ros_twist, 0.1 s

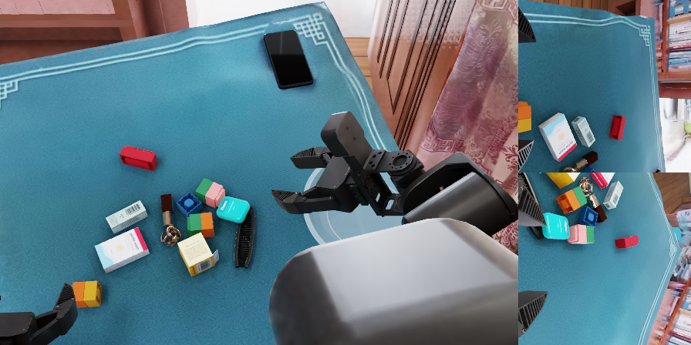R 454 -74 97, 57 58 -58, 71 -70 -1, 68. L 375 333 110, 79 -21 -57, -25 -97 0, 94. Camera 12 102 870, 51 -15 -85, -28 -96 0

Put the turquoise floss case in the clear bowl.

right_twist: {linear: {x: -0.005, y: 0.129, z: -0.025}, angular: {x: -0.24, y: 0.28, z: 0.31}}
right_gripper: {position: 0.067}
left_twist: {linear: {x: 0.000, y: 0.000, z: 0.000}, angular: {x: 0.00, y: 0.00, z: 0.00}}
left_gripper: {position: 0.094}
